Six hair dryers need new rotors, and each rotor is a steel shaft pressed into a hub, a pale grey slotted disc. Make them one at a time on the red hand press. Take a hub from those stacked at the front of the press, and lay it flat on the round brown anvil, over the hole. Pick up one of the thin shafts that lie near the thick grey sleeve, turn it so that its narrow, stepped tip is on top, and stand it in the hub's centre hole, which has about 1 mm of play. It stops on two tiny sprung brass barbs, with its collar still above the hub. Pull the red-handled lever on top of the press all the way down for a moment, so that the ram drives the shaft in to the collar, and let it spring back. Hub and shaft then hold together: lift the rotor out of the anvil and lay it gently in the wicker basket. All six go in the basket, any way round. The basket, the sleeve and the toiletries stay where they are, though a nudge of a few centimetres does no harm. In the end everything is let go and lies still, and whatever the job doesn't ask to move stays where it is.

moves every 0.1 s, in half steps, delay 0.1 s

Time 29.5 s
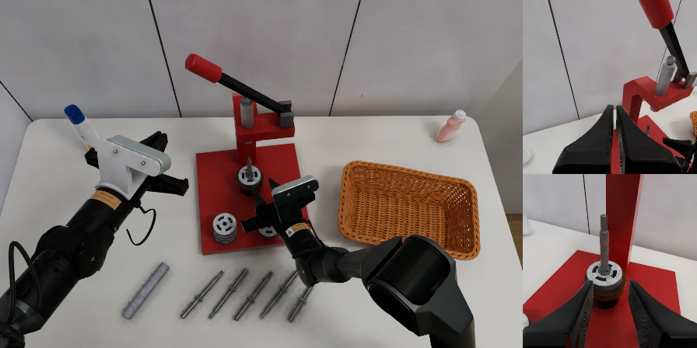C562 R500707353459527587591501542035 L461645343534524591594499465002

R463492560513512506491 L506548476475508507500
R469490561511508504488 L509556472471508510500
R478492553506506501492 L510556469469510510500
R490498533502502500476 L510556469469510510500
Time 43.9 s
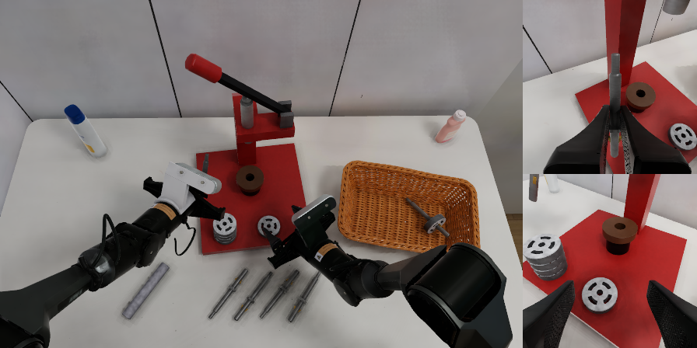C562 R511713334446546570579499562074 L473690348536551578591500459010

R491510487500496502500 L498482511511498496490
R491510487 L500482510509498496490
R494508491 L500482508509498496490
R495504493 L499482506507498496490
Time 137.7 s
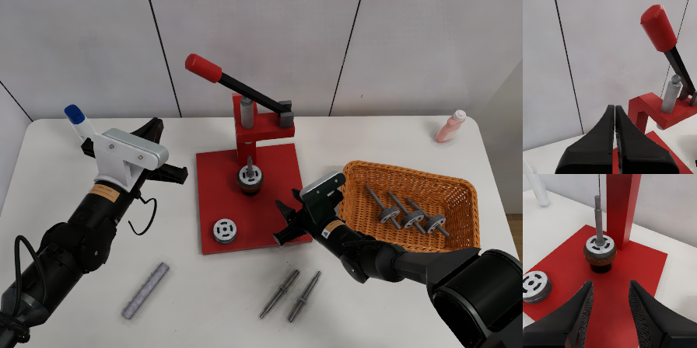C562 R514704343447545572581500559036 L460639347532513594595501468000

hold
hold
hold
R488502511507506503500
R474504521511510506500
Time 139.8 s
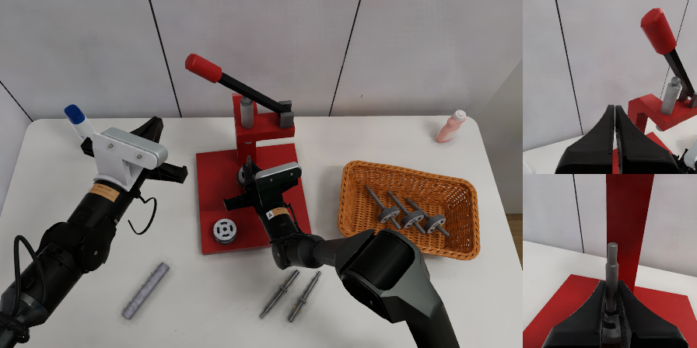C562 R494705364464518591593501537010 L460639347532512594595500468000

R501506504
R500482502
R500458502
R500432500
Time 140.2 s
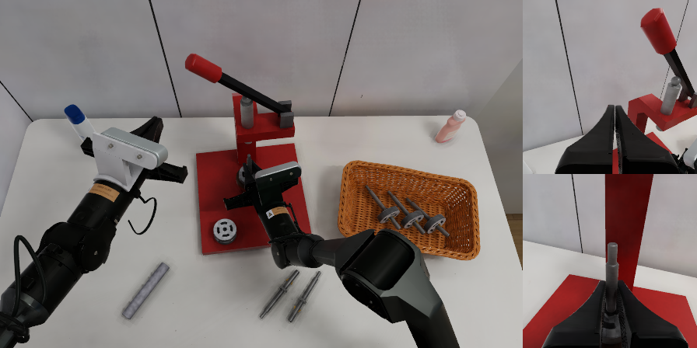C562 R494705364464519591593500536010 L460639347532512594595500468000

R500406500
R507406496507500503490
R517416495509500504490
R546442493509502504490
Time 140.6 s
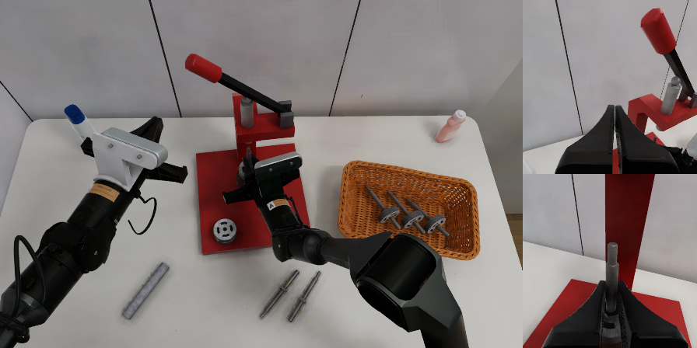C562 R495697364464522591593500536010 L460639347532512594595500468000

R572462494507502503490
R571470496507500503490
R573464498509500506490
R573458498514498507490
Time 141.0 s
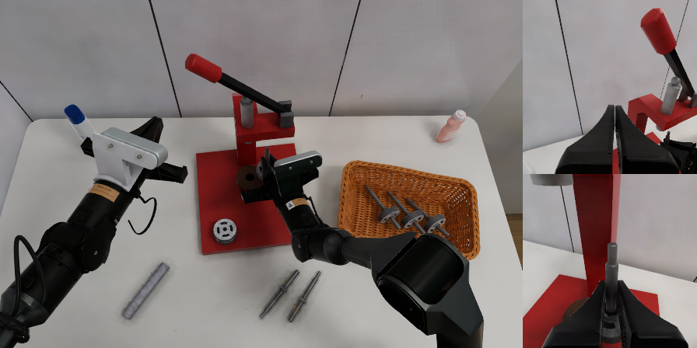C562 R506697363466525591594499535010 L460639347532512594595500468000

R579456497514498507490
R555456497514498507490
R556434515504498507490
R563410532493496507490
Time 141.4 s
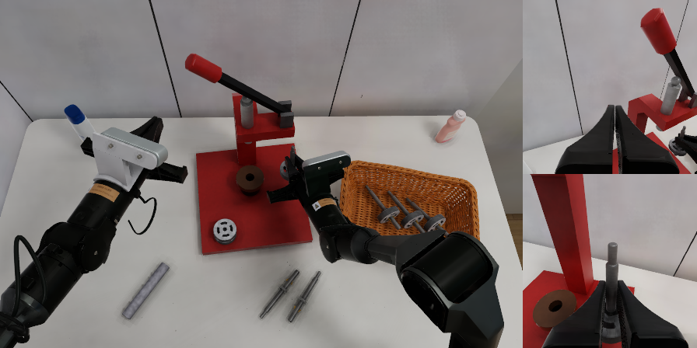C562 R518696363467525591594501534010 L460639347532512594595500468000

R559392539480496504490
R547384542472498501490
R538404525465498497490
R536428507464500491490
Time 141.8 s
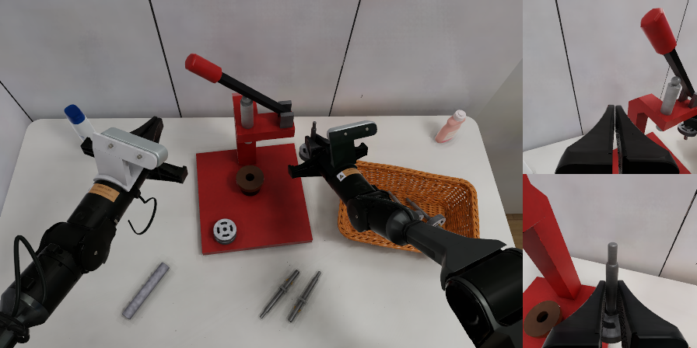C562 R528684370466539586594507534010 L460639347532512594595500468000

R543460491461502489490
R550478486463504487490
R551490480463506487490
R550496476463506487490
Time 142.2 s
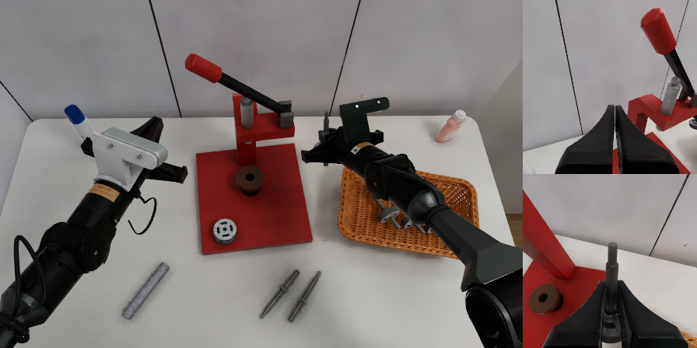C562 R535682368471562573595508531010 L460639347532512594595500468000

R550500472465508487490
R551506472465508487490
R553512467465510487490
R554516465462510485490
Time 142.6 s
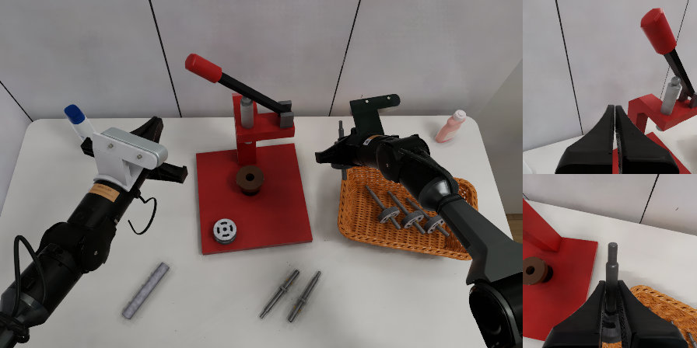C562 R543685363480580556596507526010 L460639347532512594595500468000

R553520461462510485490
R550518462464510485490
R537510472475508489490
R530504478480508492490
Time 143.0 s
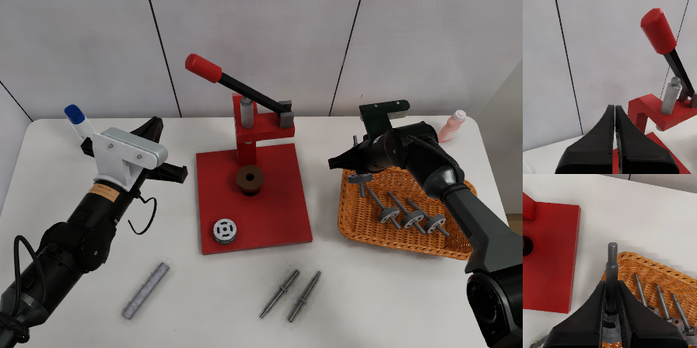C562 R552690356489592537598504520010 L460639347532512594595500468000

R527502480484506493490
R527500480484506493490
R523498483486506493490
R518496488491504494490
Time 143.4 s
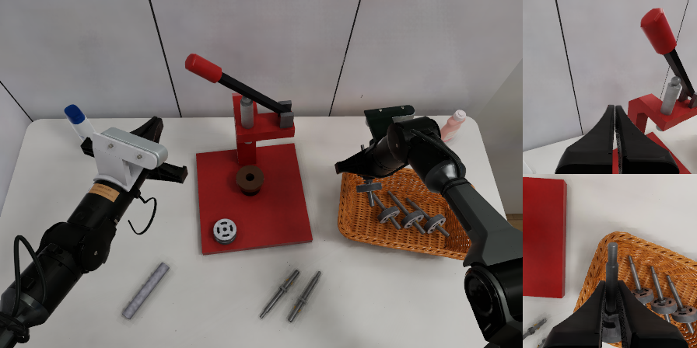C562 R556692352494596526599502517010 L460639347532512594595500468000

R517494491493504495490
R515494491495504495490
R517494491495504495490
R517494491493504495490
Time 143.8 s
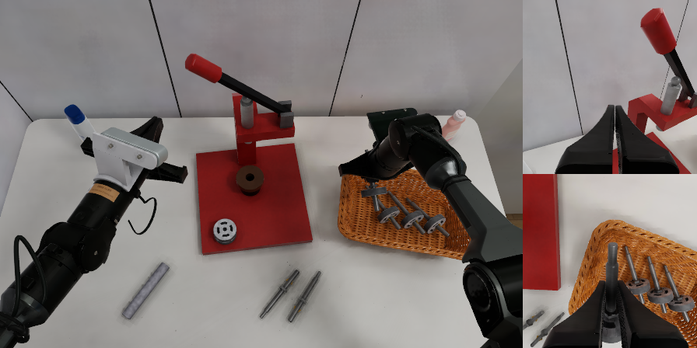C562 R558693349496598520599501515010 L460639347532512594595500468000

R515494493495504495490
R509492496
R506492499
R504490501
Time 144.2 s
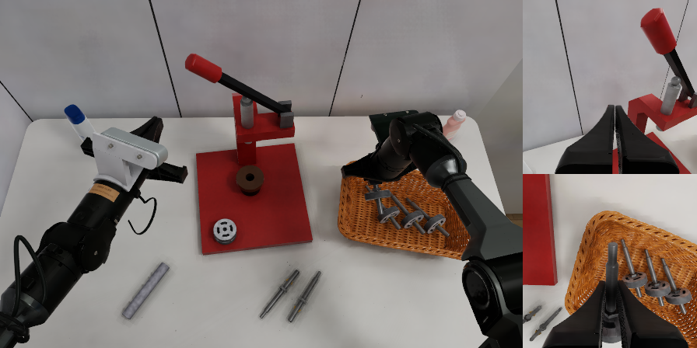C562 R559694348498599516599500514010 L460639347532512594595500468000

R503490504
R503490504
R503490504
R502492502
R502492500
R500494500
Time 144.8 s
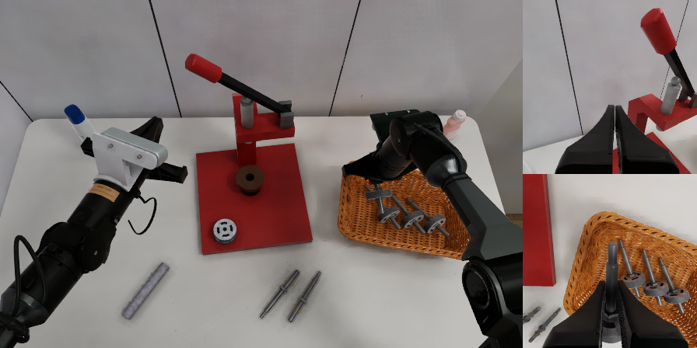C562 R560693348499599517599499513010 L460639347532512594595500468000

R500494500
R500494500
R500496500
hold
hold
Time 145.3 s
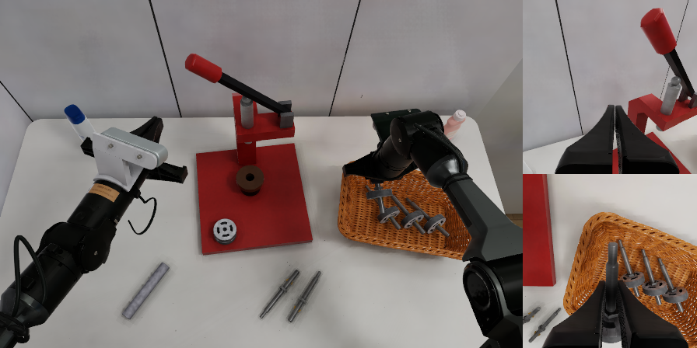C562 R560693348499598517599498513010 L460639347532512594595500468000

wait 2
R500526500
R500550500
R498576500
R498594500
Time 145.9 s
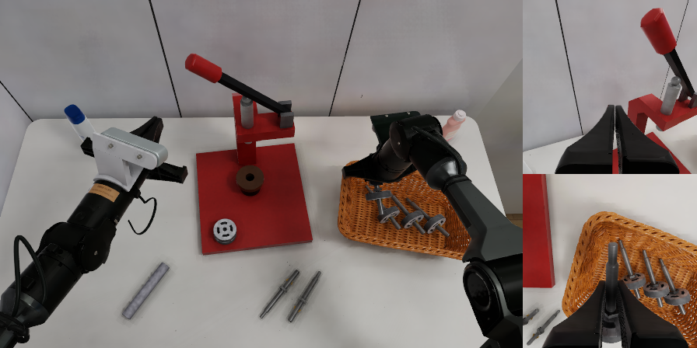C562 R560695348499598518599499513010 L460639347532512594595500468000

R498598500
R498576498
R498564500
R498556500
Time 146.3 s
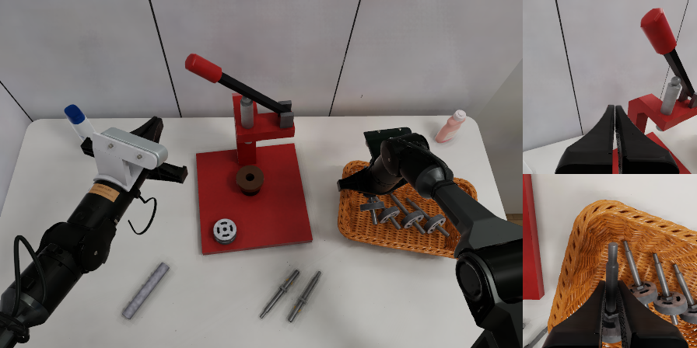C562 R560708348499598518599498513010 L460638347532512594595500468000

R500554500
R500550498
R500544498
R500536498
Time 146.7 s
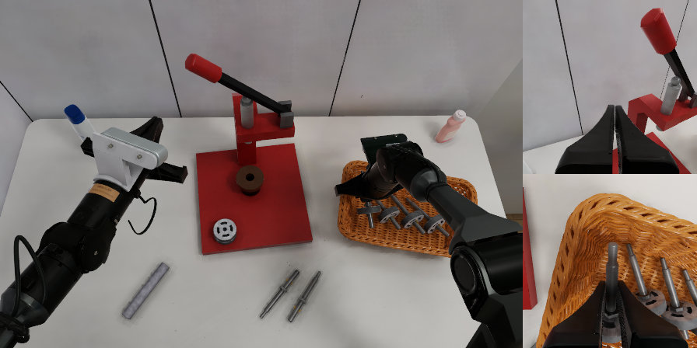C562 R559714348499598518599499513010 L460638347532512594595500468000

R501534496
R501532496
R501534496
R501534496
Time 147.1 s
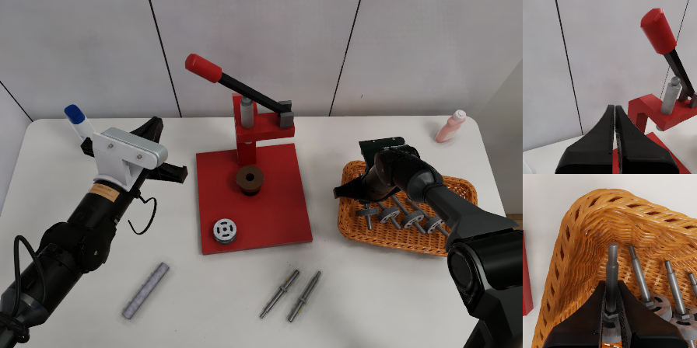C562 R559717348499598519599499513010 L460638347532512594595500468000

R501530496
R501524496
R501520494
R503518493
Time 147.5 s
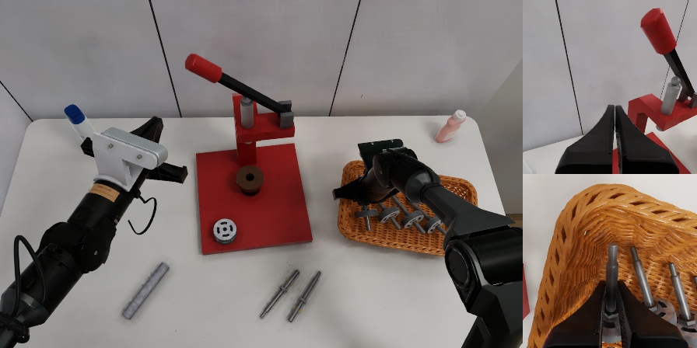C562 R559719349499598519599499513010 L460638347532512594595500468000

R503516493
R501514496
R502508498
hold
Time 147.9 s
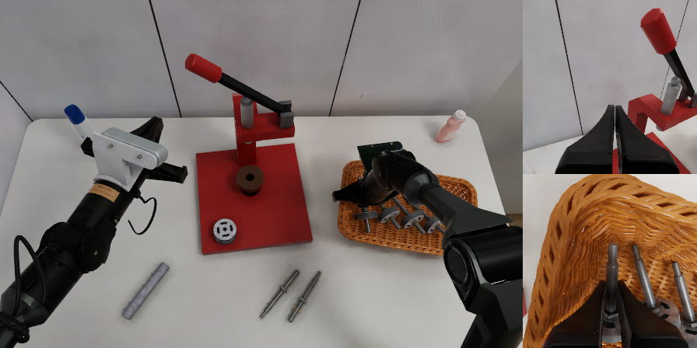C562 R559721348499598518599498513010 L460638347532512594595500468000

hold
R500500500500498500518
R500500500500498500518
R500474498500498502515
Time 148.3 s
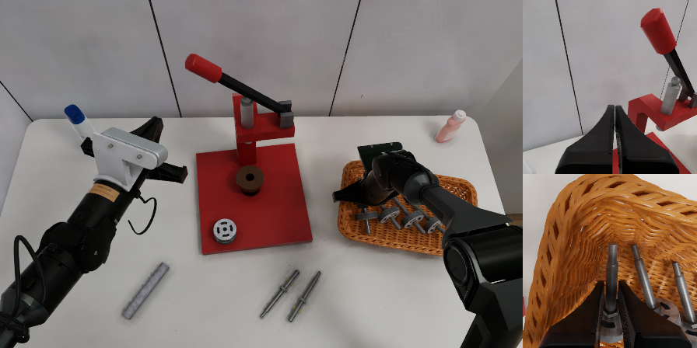C562 R560721348499598518599498513019 L460638347532512594595500468000

R500450498
R495410493498496500500
R490380490498492500500
R477388474496478499500
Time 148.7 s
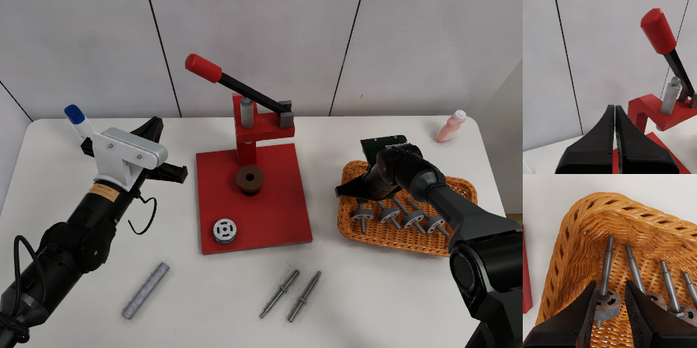C562 R560712349499598519599498514028 L460638347532512594595500468000

R462408461495464495500
R452440452493454493500
R449458449493450493500
R453466450495450493500
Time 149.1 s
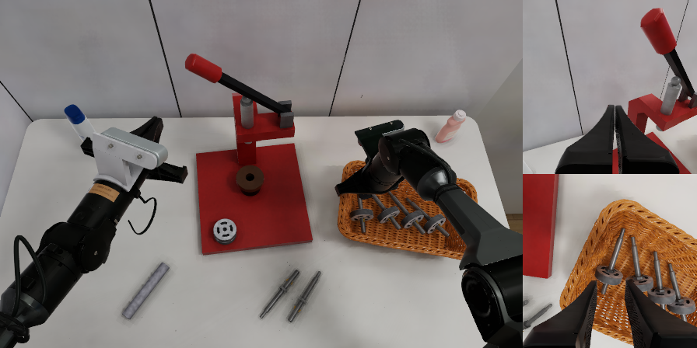C562 R556698344499599517595495531028 L460638347532512594595500468000

R453470450495450493500
R455474450494450491500
R457480445492448491500
R459484445492448491500
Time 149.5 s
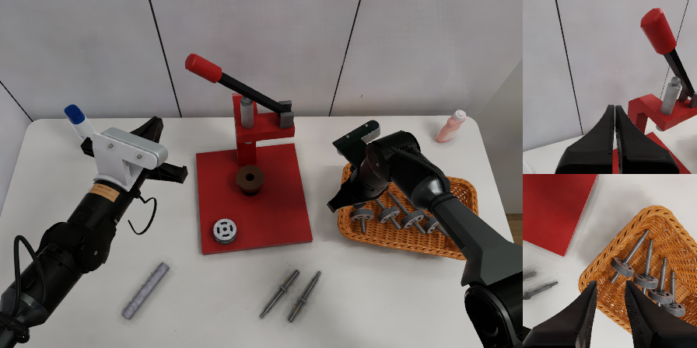C562 R548693338498599516583493555028 L460638347532512594595500468000

R461488447494448489500
R461492447494448489500
R463494448494448489500
R465496448494448489500
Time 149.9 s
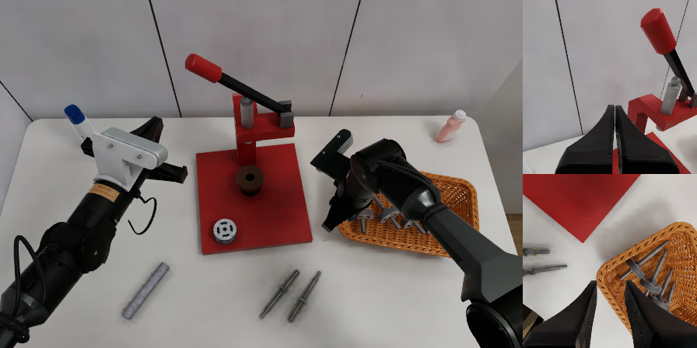C562 R541691331498599514564490576028 L460638347532512594595500468000

R465498448494448489500
R465502448494448489500
R466504450494448491500
R468508449494448491500
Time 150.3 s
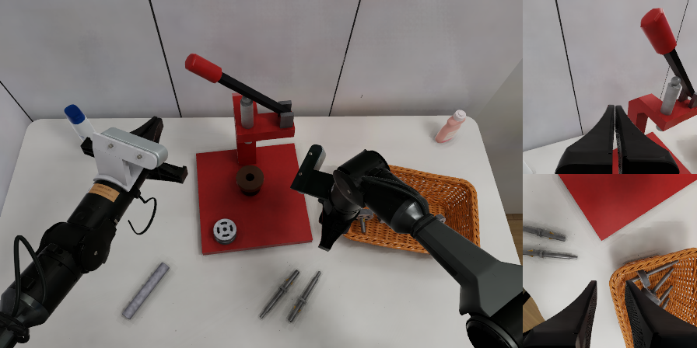C562 R535690325499599513540489591028 L460638347532512594595500468000

R468510449496448491500
R468516449496448489500
R466518452496448489500
R468520453496448491500
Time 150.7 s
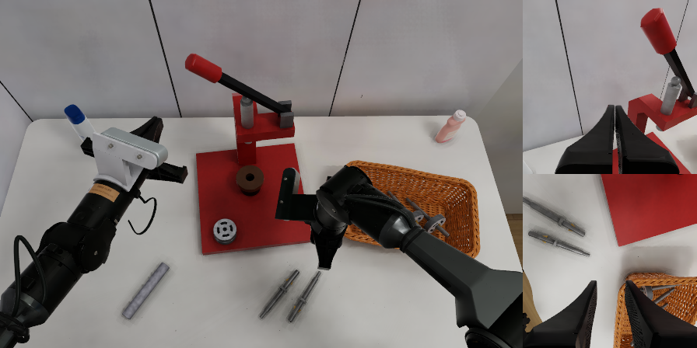C562 R529692318500599511513489599028 L460638347532512594595500468000

R468524453494448491500
R466530454496448491500
R463532456496448491500
R463538456496448491500
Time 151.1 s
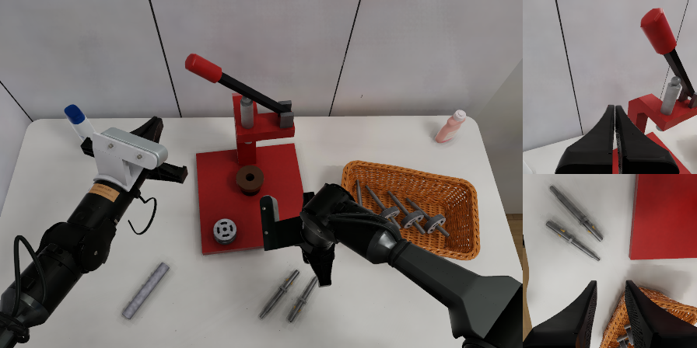C562 R523695311501600510486491598028 L460638347532512594595500468000

R465540456496448491500
R467542456496448491500
R465542456496448491500
R465544458496448491500
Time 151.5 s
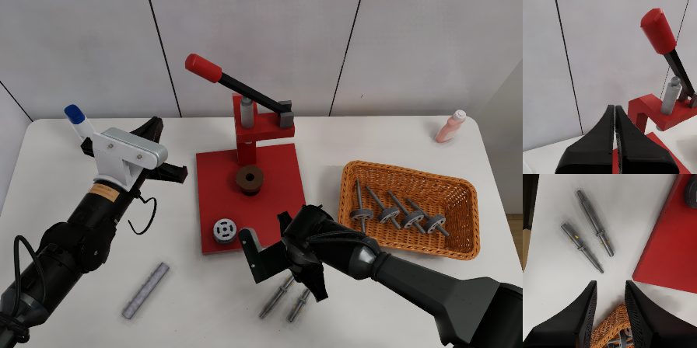C562 R517700305502600509459493591028 L460638347532512594595500468000

R465546456496448491500
R470548459496450491500
R474546462496456491500
R480542469496464493500
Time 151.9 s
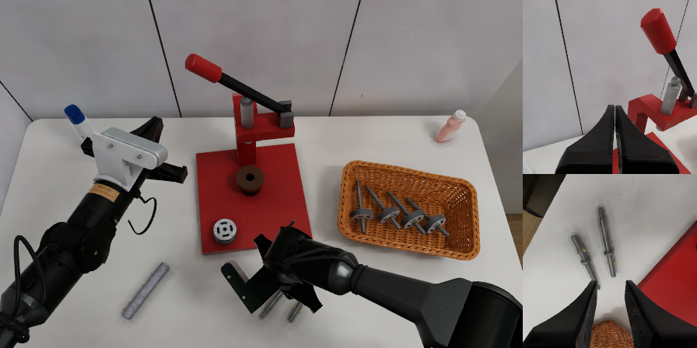C562 R511706299503600508436495577028 L460638347532512594595500468000

R488530478497476494500
R495528485497486494500
R500528490497492496500
R500530490497494496500
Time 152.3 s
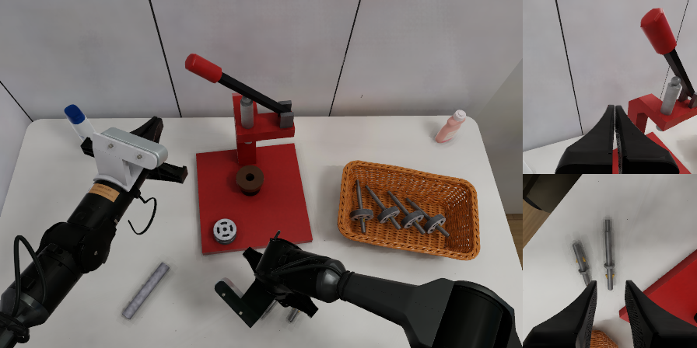C562 R509710297503600508428497569028 L460638347532512594595500468000

R500530490499494496500
R500528490499494496500
R502526489497494494500
R502526489497494494500
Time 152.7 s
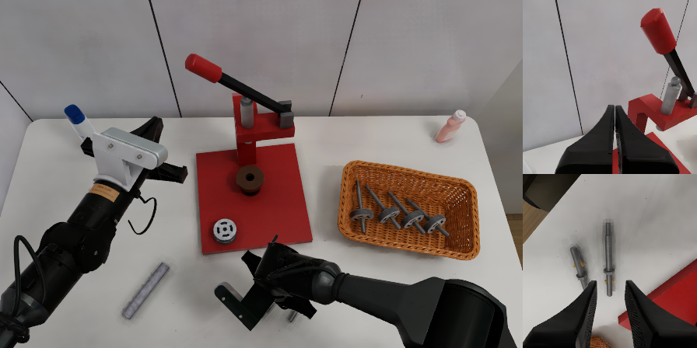C562 R508714296503600508426497567028 L460638347532512594595500468000

R502522491497496496500
R502516491
R504510491
R504508491497496496500
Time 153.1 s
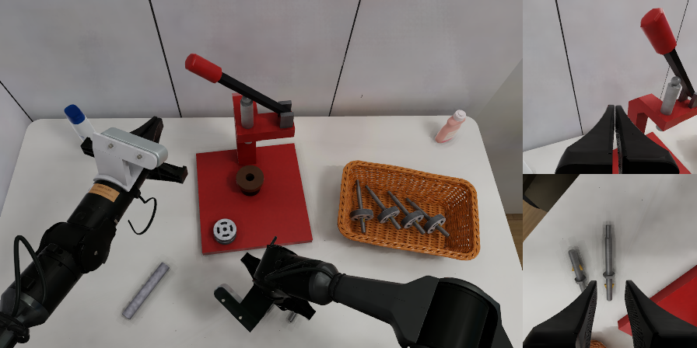C562 R508716296503600508426497567028 L460638347532512594595500468000

R504508491497496496500
R504508491497496496500
R504508491
R503506493
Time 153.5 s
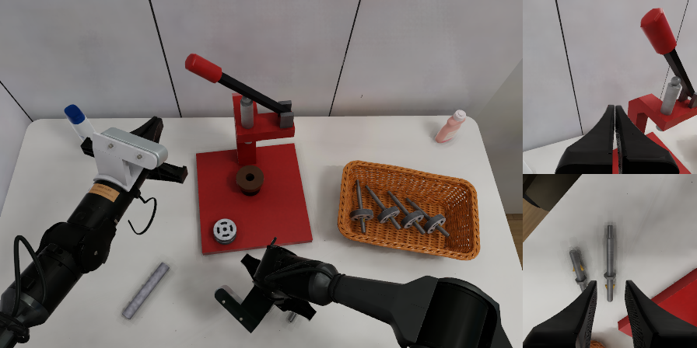C562 R508716296504600508425498566028 L460638347532512594595500468000

R501502496
hold
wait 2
R498518502
R499538506
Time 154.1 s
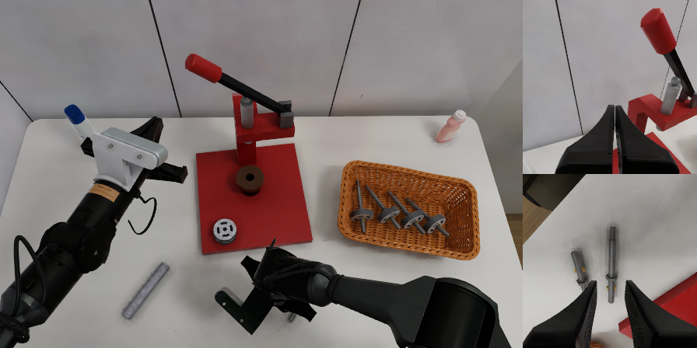C562 R509717295504600507424499565028 L460638347532512594595500468000

R502560508500502498500
R500570510
R502564512
R503552514
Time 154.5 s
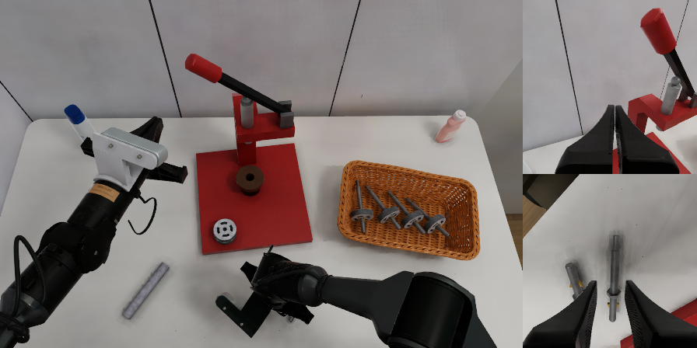C562 R509726295506600506424501565028 L460638347532512594595500468000

R502532512
R502518512
R502508510504502501488 L503510504498500500514
R502504508502502502488 L507518505498500500506
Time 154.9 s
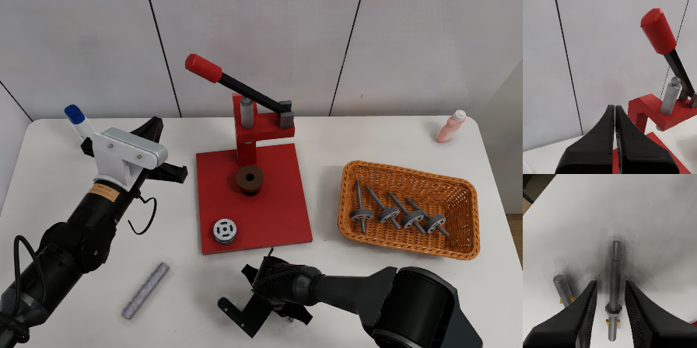C562 R509732295506600506424500565025 L460638347532512594595500468001

R502502508502502500477 L509526506
R501500506502502500483 L512534508496502503500
R503500506502502500490 L514544509494502503506
R501500506502502500490 L518552509493502504506
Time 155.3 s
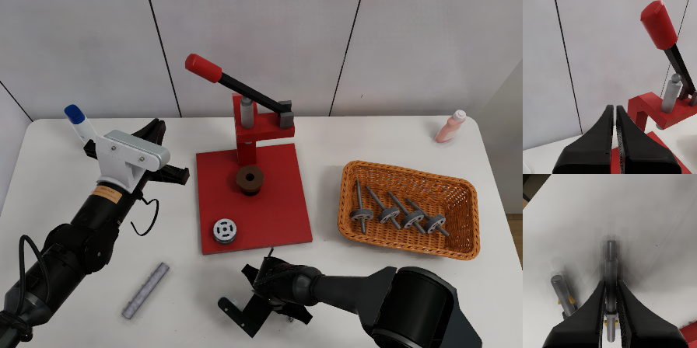C562 R509732296505600507424500565010 L461641347532513594595500468003

R500476502502502500490 L522558510493502504507
R498452500 L522560510493504505505
R496424499500502502490 L520560508493502504507
R491404498 L520556506493502504505
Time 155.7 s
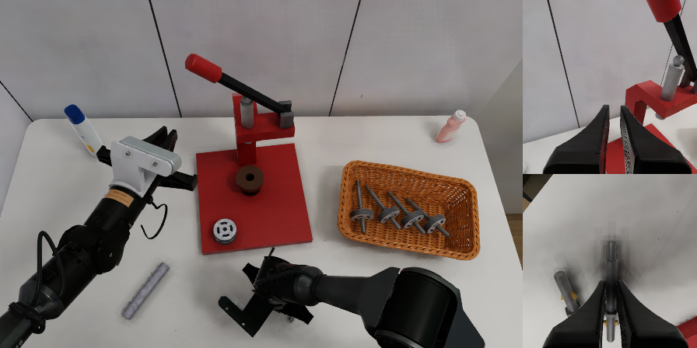C562 R509730296506600507424500565010 L463649348533517593594501467011

R487412496501502506491 L517546505494502503500
R491420504503512514491 L517550505494502503505
R496424511505524524490 L517556503494504503505
R500436520506534529491 L520564500493504505507
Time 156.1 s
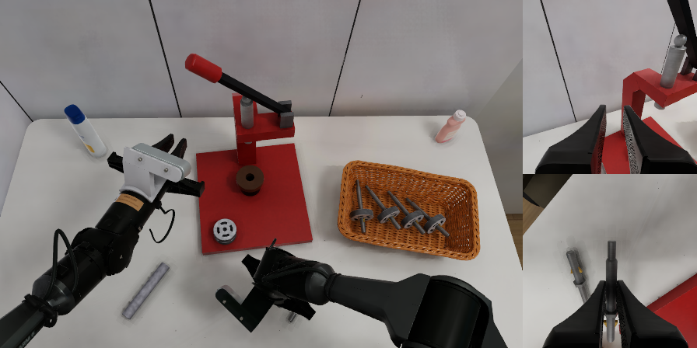C562 R509717297503600509426496568010 L466656348533520592594502466018

R505452526506540531491 L522566500493504504505
R505466527506540531491 L524564497493506504507
R502468530507540533490 L522564496493506504505
R502466530507540535491 L521564494493506504507
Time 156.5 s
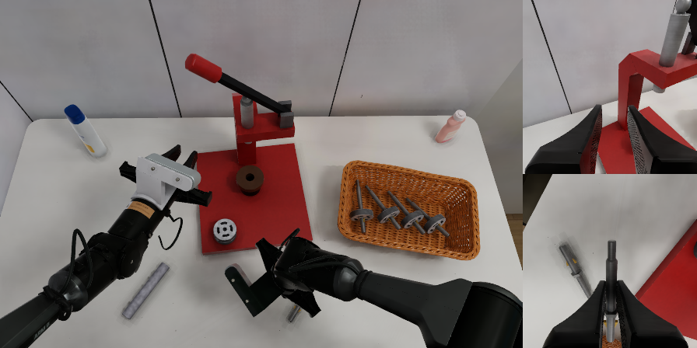C562 R511711301492599513442485580010 L468665348535524591593502464026

R502466532507540537491 L523564491493506504505
R500464533509540537491 L520564490493506504508
R501464535509540537491 L520564488493506504506
R501464536510540539491 L520564486493506504507
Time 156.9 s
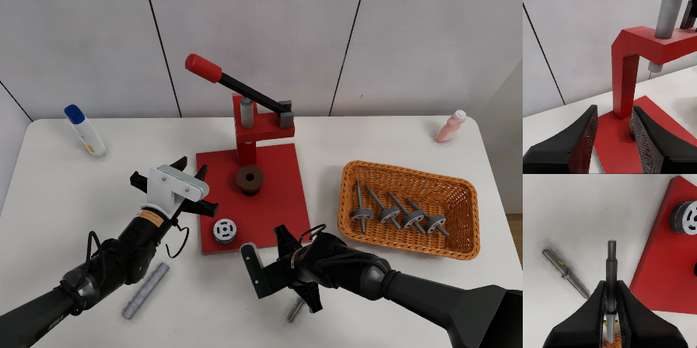C562 R513708305479596520464474589010 L471674346537528589592503461036

R501462536510540539491 L519562484493506504505
R501462536510540539491 L519562482493506504507
R501460538510538539491 L518562480493506504505
R501460538510538541491 L518562478493506504508
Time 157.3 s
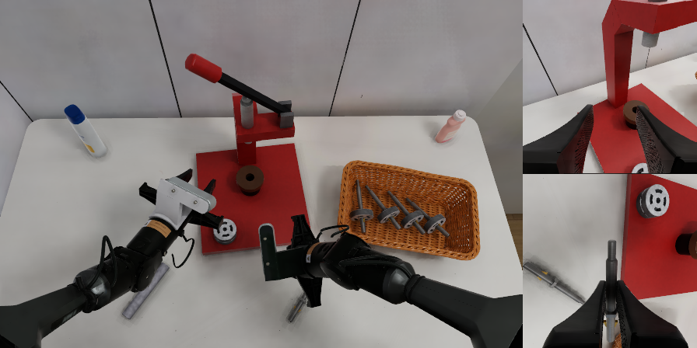C562 R515704310469590529488466593010 L473683344539532586591503458044

R502458540510538541491 L518560476493508504506
R502458540512538540491 L517560474493508504508
R502456542512538540491 L515560475491508504505
R504454542512538542491 L515560473491508504507
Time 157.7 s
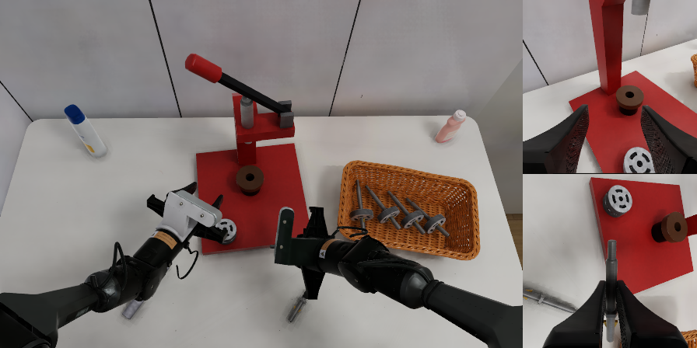C562 R516701316460582540514462591010 L475692340541536584589503455054

R505454544512536542491 L515558471491508504505
R507452546515536544491 L514558467492508502508
R507452546515536544491 L512556467492508502506
R509450545515534544491 L512552467492508502507
